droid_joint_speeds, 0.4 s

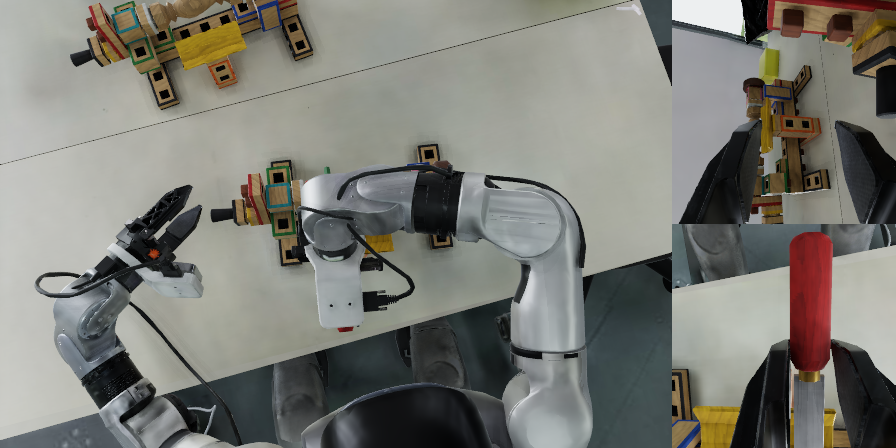R joints -110 -30 95 8 36 -18 82, 186 16 122, -40 3 -92, 12 99 -2, 20. L joints -25 44 18 25 14 -62 -57, 326 177 140, 62 -74 -26, -35 3 -94, 41. Camera 146 32 834, 16 -4 -99, -22 -98 0

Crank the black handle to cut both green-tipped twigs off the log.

[-0.07, 0.01, 0.12, 0.02, 0.06, -0.07, -0.06, 1.00, 0.00, 0.00, -0.01, 0.00, 0.00, -0.01, 0.00, 0.50]
